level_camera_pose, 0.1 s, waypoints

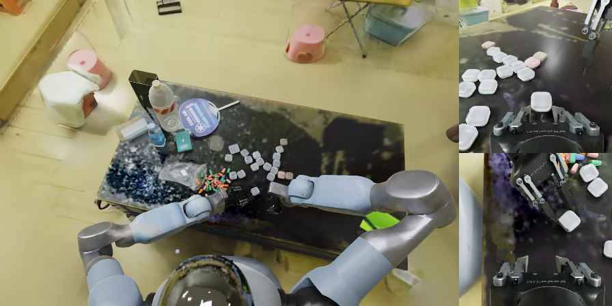R 158 1178 286, -24 97 8, 27 -1 96, 44. L 88 1221 352, 73 57 37, 45 0 -89, 35. Camera 1253, -1 91 41, 100 1 0
R539795322476597508527499596044 L522805338573557537545500411035

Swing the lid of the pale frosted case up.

R536795322477597506522499598044 L518805335576557530537500407033
